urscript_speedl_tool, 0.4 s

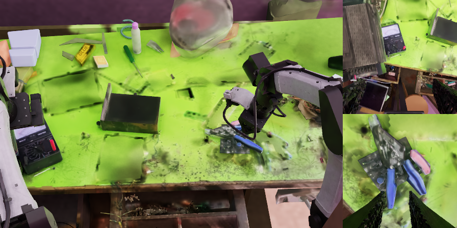R 220 970 722, -16 98 10, 56 0 83, 36. L -335 726 559, -7 88 46, 98 -2 20, 94. Camera 1040, 0 78 62, 100 0 0

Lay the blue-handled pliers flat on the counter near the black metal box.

speedl(in_tool([0.000, -0.005, 0.025, 0.00, 0.00, 0.00]), a=5) # right
rq_move(161) # right
speedl(in_tool([0.000, 0.000, 0.000, 0.00, 0.00, 0.00]), a=5) # left
rq_move(0) # left
